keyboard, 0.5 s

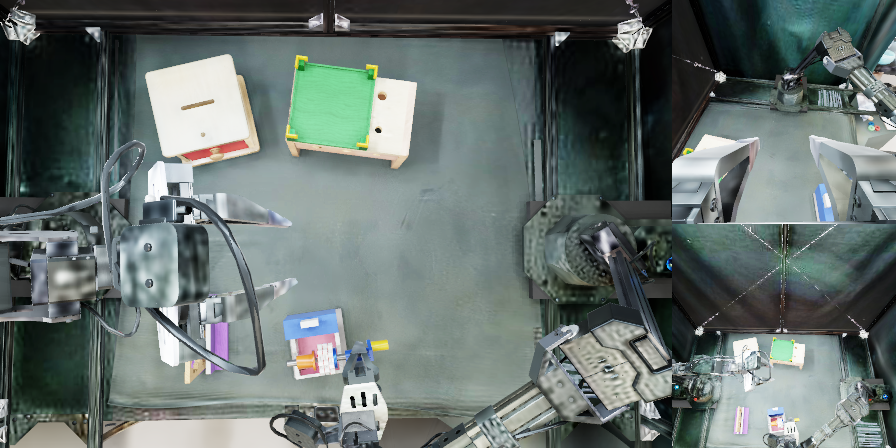R 52 734 -164, -7 75 66, 10 66 -74, 17. L -40 412 -3, 86 51 6, 9 -3 -100, 46. Camera 884, 2 100 6, 100 -2 0

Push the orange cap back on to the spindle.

R> f9 x17 L> f1
